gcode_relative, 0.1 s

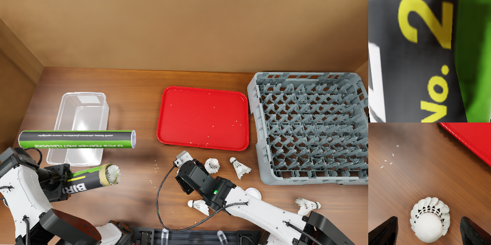R 232 45 93, 44 38 -81, 64 -77 -1, 56. L 162 448 134, 0 -7 -100, 98 19 -1, 68. Camera 75 54 891, 41 0 -91, 3 -100 1

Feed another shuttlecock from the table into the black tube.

T1 G91 G1 X1.8 Y1.0 Z-2.7 A0.0 B0.0 C0.0 S55.9
T2 G91 G1 X0.0 Y0.0 Z0.0 A0.0 B0.0 C0.0 S27.5
